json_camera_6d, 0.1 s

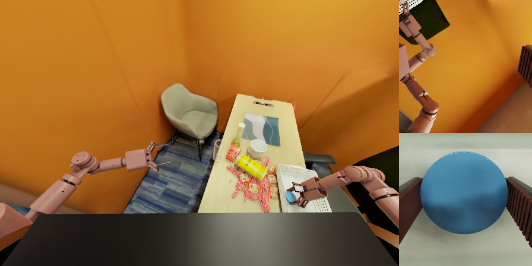R 508 360 715, -20 64 74, 24 -70 67, 61. L -142 97 609, 97 -17 15, -19 -97 14, 81. Base. Camera 795, 0 -69 -73
{"right": {"position": [0.508, 0.360, 0.715], "rotation": [-0.951, -0.309, 0.014, 0.239, -0.704, 0.668], "gripper": 0.061}, "left": {"position": [-0.142, 0.097, 0.609], "rotation": [-0.124, 0.161, 0.979, -0.188, -0.973, 0.136], "gripper": 0.081}, "base": [0.000, 0.000, 0.000]}

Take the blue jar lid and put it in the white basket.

{"right": {"position": [0.508, 0.365, 0.720], "rotation": [-0.951, -0.309, 0.014, 0.239, -0.704, 0.668], "gripper": 0.075}, "left": {"position": [-0.142, 0.097, 0.610], "rotation": [-0.125, 0.162, 0.979, -0.188, -0.973, 0.137], "gripper": 0.081}, "base": [0.000, 0.000, 0.001]}
